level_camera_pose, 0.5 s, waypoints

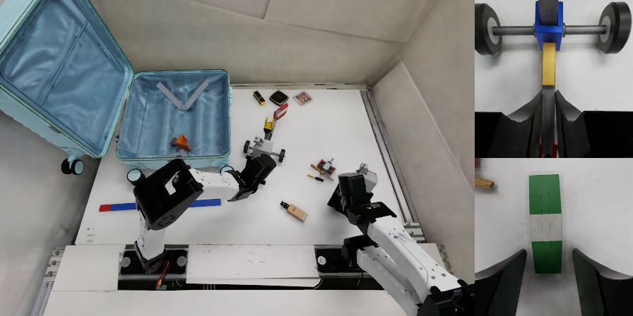R 360 830 303, 31 77 56, 86 3 -51, 55. L 73 822 440, 27 54 79, 95 1 -33, 14. Camera 850, -1 86 51, 100 1 0
R590708326531577556586503449055 L518706360527554579595501467014

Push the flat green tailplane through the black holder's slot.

R590708326530577556586503450015 L518706360527555579595501467000
